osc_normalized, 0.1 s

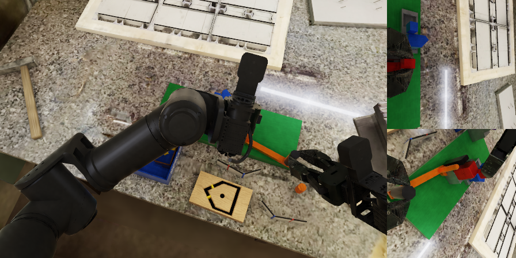R 482 -133 93, 52 53 -67, 72 -70 0, 22. L 569 24 142, 67 -5 -74, -6 -100 1, 16. Camera 168 42 796, 41 12 -90, 27 -96 0

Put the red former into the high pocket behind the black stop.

[0.000, 0.000, 0.000, 0.000, 0.000, 0.000, 1.00, 0.000, 0.003, 0.022, 0.000, 0.000, 0.000, 1.00]
